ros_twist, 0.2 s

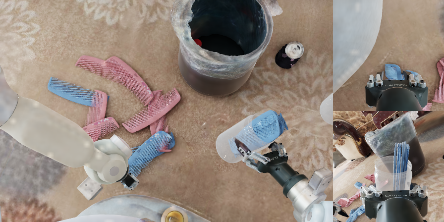R 426 -81 153, 48 79 -37, 62 -61 -50, 86. L 211 183 19, 5 -2 -100, 33 94 0, 58. Camera 107 6 1215, 26 12 -96, 41 -91 0

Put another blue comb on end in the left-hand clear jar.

right_twist: {linear: {x: 0.000, y: 0.000, z: 0.000}, angular: {x: 0.00, y: 0.00, z: 0.00}}
right_gripper: {position: 0.045}
left_twist: {linear: {x: 0.000, y: 0.000, z: -0.015}, angular: {x: 0.00, y: 0.00, z: 0.00}}
left_gripper: {position: 0.057}
